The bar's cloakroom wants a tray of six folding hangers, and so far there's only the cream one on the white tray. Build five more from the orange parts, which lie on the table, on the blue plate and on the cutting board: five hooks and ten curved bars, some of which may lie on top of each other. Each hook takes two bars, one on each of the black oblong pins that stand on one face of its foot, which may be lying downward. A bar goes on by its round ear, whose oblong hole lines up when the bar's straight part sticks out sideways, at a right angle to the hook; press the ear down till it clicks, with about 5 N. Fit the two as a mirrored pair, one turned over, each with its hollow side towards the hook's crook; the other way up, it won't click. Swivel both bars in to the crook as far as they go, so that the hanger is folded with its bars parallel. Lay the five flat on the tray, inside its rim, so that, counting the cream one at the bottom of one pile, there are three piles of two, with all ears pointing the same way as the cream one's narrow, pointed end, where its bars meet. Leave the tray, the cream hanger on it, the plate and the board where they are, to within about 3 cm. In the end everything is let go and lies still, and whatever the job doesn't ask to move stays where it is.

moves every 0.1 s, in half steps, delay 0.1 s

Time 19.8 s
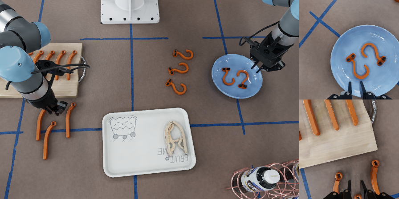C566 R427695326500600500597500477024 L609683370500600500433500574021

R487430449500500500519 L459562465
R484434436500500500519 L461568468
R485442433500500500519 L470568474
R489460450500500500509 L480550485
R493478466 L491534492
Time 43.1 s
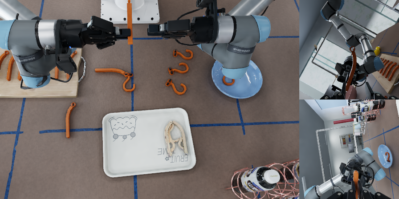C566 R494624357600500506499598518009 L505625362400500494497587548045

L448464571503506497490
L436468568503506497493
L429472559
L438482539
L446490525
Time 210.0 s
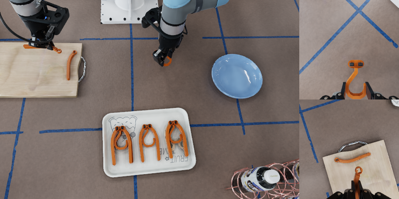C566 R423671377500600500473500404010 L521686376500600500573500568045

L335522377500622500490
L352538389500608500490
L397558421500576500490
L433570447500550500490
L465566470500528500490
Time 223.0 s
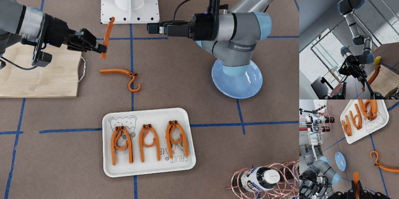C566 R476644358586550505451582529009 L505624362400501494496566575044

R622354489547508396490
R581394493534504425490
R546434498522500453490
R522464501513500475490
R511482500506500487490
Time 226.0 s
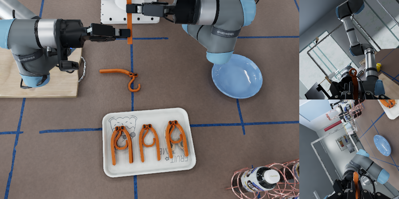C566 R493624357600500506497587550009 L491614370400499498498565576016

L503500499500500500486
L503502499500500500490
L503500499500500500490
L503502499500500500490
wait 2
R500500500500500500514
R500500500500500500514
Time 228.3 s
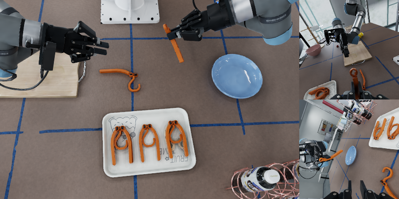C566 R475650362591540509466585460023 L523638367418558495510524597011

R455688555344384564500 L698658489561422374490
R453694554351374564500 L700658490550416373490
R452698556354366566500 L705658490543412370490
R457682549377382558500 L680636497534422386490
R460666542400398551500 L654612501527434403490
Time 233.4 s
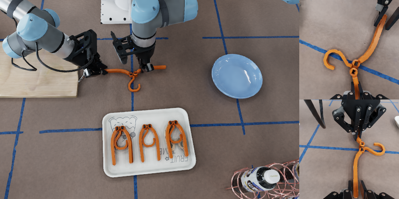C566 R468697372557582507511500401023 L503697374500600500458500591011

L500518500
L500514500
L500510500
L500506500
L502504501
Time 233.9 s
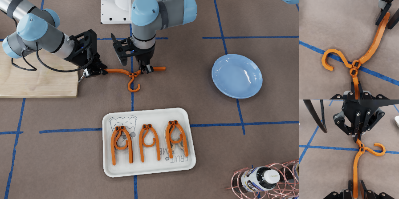C566 R468697372557582507511500401023 L503699374500600500458500591011

L502504501
L504504502
L504504502
L504504502
L504504502
L504504502
L504504502
L504504502
L504504502
L503502497501516498490
L505500493501530498490
L508498482501570498490
L511496470501604498490
L508496460501638498490
L503496451500662500490
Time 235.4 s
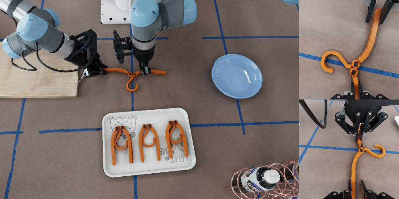C566 R468697372557582507511500401023 L503699372500600500481500598011

L494496447500676500490
L488496447502684501490
L479498447502690501490
L469498450500698500490
L460498450500704500490
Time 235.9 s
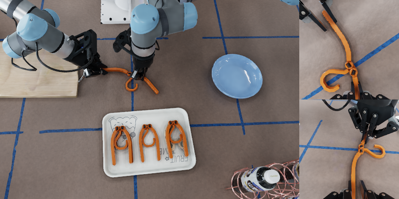C566 R468697372557582507511500401023 L502698366500600500560500580011

L451498451500710500490
L443498456500716500490
L435498459500722500490
L428498469500728500490
L422498480500734500490
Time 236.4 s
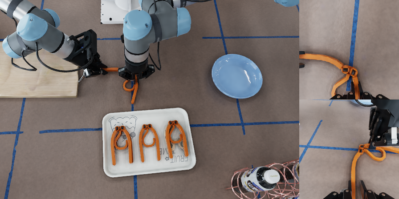C566 R468697372557582507511500401023 L497699361500600500600500506011

L423498493500734500490
L421498506502734501490
L432498512502708501490
L439500520502682501490
L454500517500642500490
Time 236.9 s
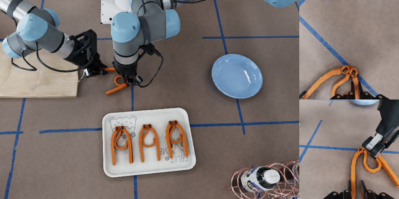C566 R468697372557582507511500401023 L488698359500600500568500427011

L467500512500600500490
L481500509500560500490
L489500504500532500490
L494500504500516500490
L496502505502508501490
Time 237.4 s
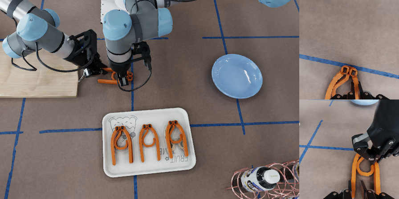C566 R468697372557582507511500401023 L484698360500600500524499403011

L498502506
L498502506
L498502506
L498502506
L498500506
L498500506
L498500506
L498500506
R501498498498500499505 L498500506
R501496498498500499505 L498500506
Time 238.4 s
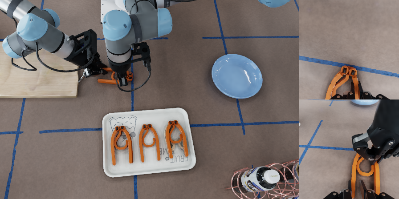C566 R468697372557582507511500401023 L484698360500600500522500402011

R501496498498500499505 L498500504
R501496498500500500505 L498500504
R492486499
R482476497
R453446493 L499482502
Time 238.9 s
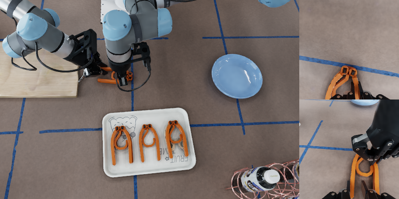C566 R468696372557582507511500401028 L483698361500600500522500402011

R429418489 L499464502
R395398477496502514540 L511424485501484498490
R369386466496502524540 L523388466501466498490
R347394450493500551540 L551398415498422499490
R330406434492500575540 L574420377498384499490
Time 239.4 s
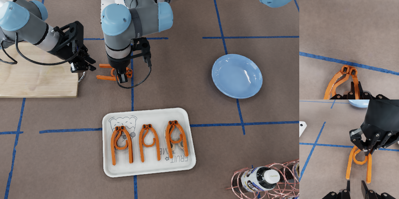C566 R456685369553584506511500401033 L484691360500600501527501404011

R327420426491500587540 L593450344498354499490
R328430424490500594533 L608472324498334499490
R354444435492500579519 L615486312500322500490
R382454450494500565519 L617492309500318500490
R421468466497500542512 L613492311500320500490
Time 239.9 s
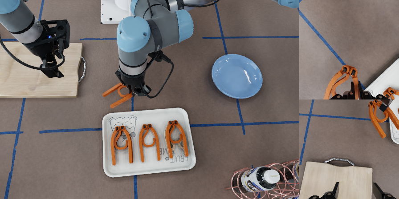C566 R433674358515599501511499401079 L497683338500600500585500447011

R452480480498500525500 L611494317500326500490
R474488489498500514500 L592494346500356500490
R489494495499500506500 L575494376498384499490
R494496498 L551494415498422499490
L532496446498452499490
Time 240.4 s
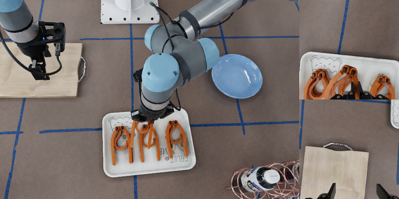C566 R425671355500600500511500401087 L511683314500600501597500525011

L520496469500474500490
L510496482500488500490
L507496488
L504496491
L503496493
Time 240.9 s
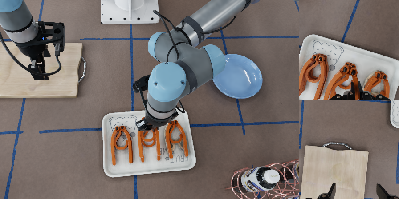C566 R424670355500600500511500401087 L514683310500600501592500540011

L502498494
hold
hold
hold
hold
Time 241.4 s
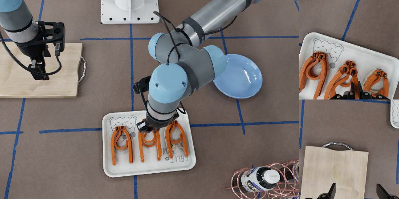C566 R425670355500600500511500401087 L514682309500600500591500540011

hold
L501516503
L502530501500498500490
L502548501
L501564503
L498562504
L498554504
L498544504
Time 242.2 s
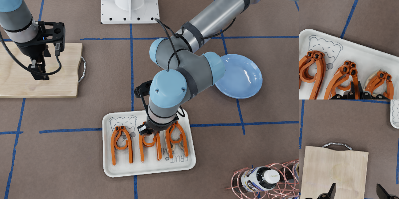C566 R425670355500600500511500401087 L515689308500600500591500541011

L498536506
L496526505
L496518505
L496510505
L496506505
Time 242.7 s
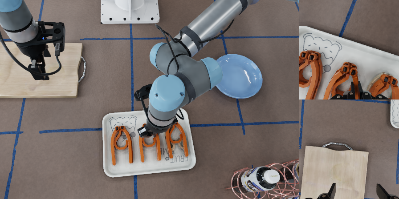C566 R425670355500600500511500401087 L515693308500600500591500541011

L498504506
L498504506
L498502504
hold
hold
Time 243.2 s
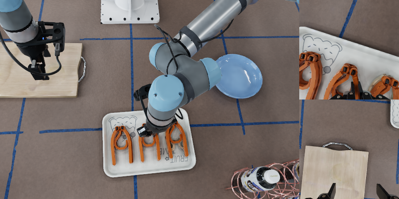C566 R425670355500600500511500401087 L515694309500600500591500541011

hold
L501500498500498500514
L501498498500498500507
L501498498500498500507
L501498498500500500507
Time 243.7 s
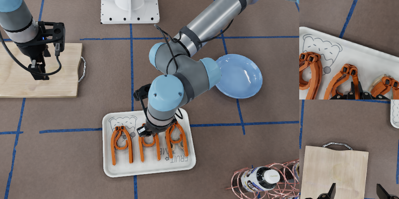C566 R425670355500600500511500401087 L515694309500600500591500542013

L501478498
L502458496
L507412468500500500540
L518374438500500500540
L527354401500500500540
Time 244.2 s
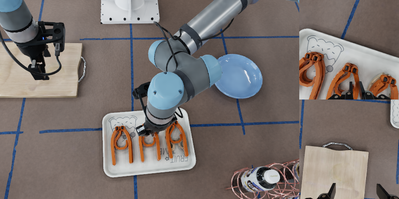C566 R425670355500600500511500401087 L515689308500600500591500542017

L530340369500500500540
L528362375498500499540
L526388389498500499540
L518424423500500500531
L512452451500500500531
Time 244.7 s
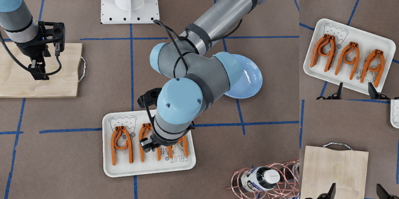C566 R425670355500600500511500401087 L518669292500600500591500542062

L507472473500500500521
L504486485500500500507
L504492491
L502494494
L502496496
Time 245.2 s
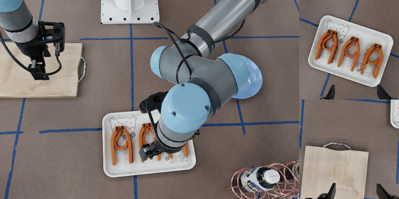C566 R425670355500600500511500401087 L519665288500600500591500542088

hold
hold
hold
hold
hold
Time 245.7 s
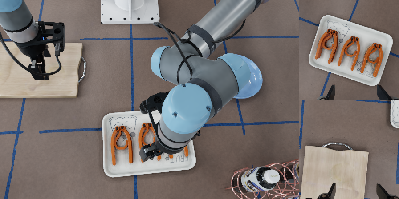C566 R425670355500600500511500401087 L519665287500600500591500542088

hold
hold
hold
hold
hold
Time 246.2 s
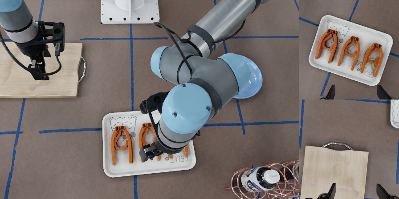C566 R425670355500600500511500401087 L519664287500600500591500542088

hold
hold
hold
hold
hold
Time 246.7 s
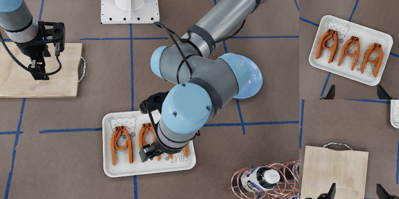C566 R425670355500600500511500401087 L519664287500600500591500542088

done
